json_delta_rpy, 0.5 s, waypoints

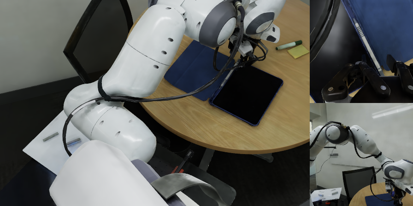R 645 -57 33, -13 18 -97, 44 89 11, 47. Camera -333 -362 1120, 48 34 -81, 57 -82 0

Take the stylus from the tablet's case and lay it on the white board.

{"arm": {"position": {"x": 29.7, "y": 0.2, "z": -3.9}, "rotation": {"roll": -5.7, "pitch": -8.3, "yaw": 23.5}, "grip": 0.41}}
